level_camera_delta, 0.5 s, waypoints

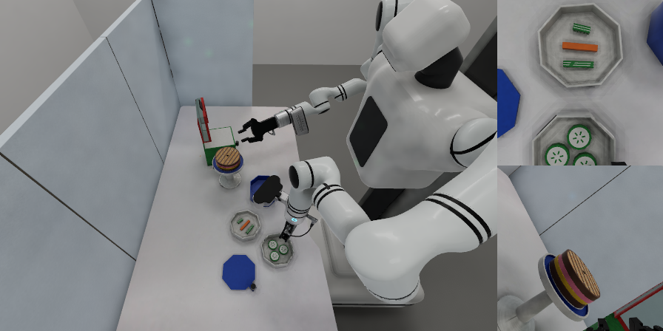R -20 569 612, -91 18 -37, -35 -82 46, 28. L 125 685 277, 0 100 0, 59 0 81, 0. Camera 730, 0 77 64, 100 0 0

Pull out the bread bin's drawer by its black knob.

R498528543456532462499
